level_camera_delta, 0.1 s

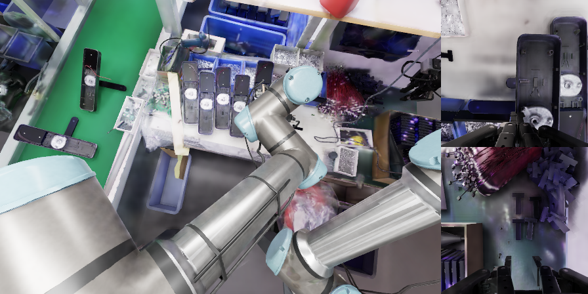R 758 663 385, 0 100 0, 21 0 98, 32. L 191 615 340, 5 91 41, -99 -1 13, 3. Camera 746, 2 97 24, 100 -2 0

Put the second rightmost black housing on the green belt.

R500500500500500500501 L440451466500488500497
